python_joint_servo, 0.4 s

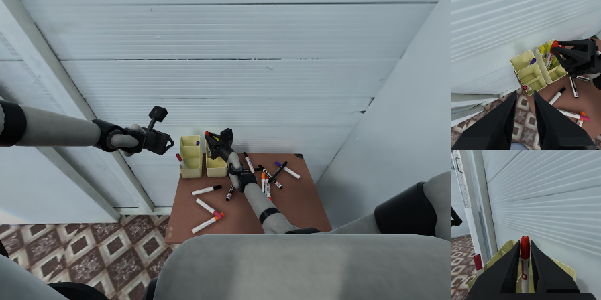R joints 7 -14 -17 -72 -8 -26 -27, 602 131 185, 70 68 21, 70 -71 -3, 18. L joints -84 58 -109 -88 89 -1 -6, 519 269 225, 64 -30 -71, -43 -90 -1, 29. Torso joints 692. Base. Camera 63 58 654, 70 0 -72, 0 -100 0
right.servo_j([0.120, -0.241, -0.294, -1.257, -0.148, -0.452, -0.479])
right.gripper.move(0.018)
left.servo_j([-1.463, 1.017, -1.907, -1.534, 1.558, -0.022, -0.098])
left.gripper.move(0.029)
torso.move(0.692)
base.move(0.000, 0.000, 0.000)

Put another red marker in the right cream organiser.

right.servo_j([0.067, -0.312, -0.192, -1.021, -0.195, -0.612, -0.514])
right.gripper.move(0.000)
left.gripper.move(0.030)
